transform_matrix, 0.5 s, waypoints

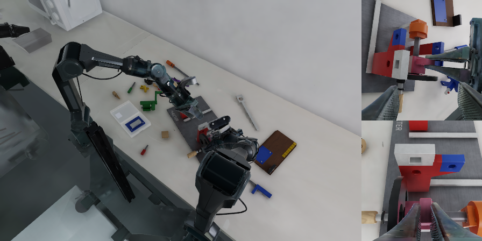R 298 -127 112, 24 64 -73, 94 -34 1, 11. L 286 -36 191, 21 -67 -71, -13 -74 66, 59. Camera -153 -356 907, 44 39 -81, 67 -75 0
right matrix: 0.237 0.941 0.240 0.298 0.688 -0.337 0.643 -0.127 0.686 0.012 -0.727 0.112; gripper: 0.011
left matrix: 0.970 -0.125 0.208 0.286 0.048 -0.742 -0.669 -0.036 0.238 0.659 -0.714 0.191; gripper: 0.059

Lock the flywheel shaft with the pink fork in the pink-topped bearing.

right matrix: 0.232 0.941 0.245 0.298 0.684 -0.337 0.647 -0.127 0.691 0.017 -0.722 0.112; gripper: 0.026
left gripper: 0.060
